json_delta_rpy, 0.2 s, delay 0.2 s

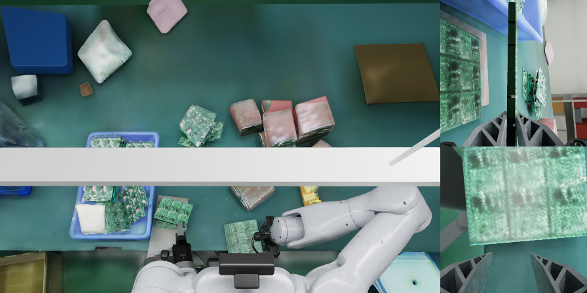R 164 -103 77, -1 22 -98, 100 6 0, 30. L 215 204 93, 92 16 -36, 38 -10 92, 7. Camera 52 45 1311, 36 1 -93, 1 -100 -1

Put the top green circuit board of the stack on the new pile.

{"right": {"grip": 0.36}, "left": {"position": {"x": 0.6, "y": 0.3, "z": 0.3}, "grip": 0.00}}
